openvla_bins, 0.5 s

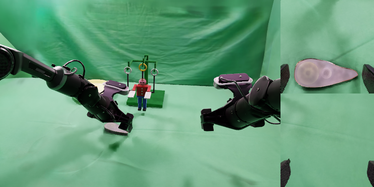R 219 75 673, -8 31 95, 99 -6 11, 99. L -79 98 837, 28 55 79, 84 25 -47, 99. Camera 511, 0 -88 -47

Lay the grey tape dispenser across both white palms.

128 128 128 128 128 128 255 128 134 131 128 128 128 255
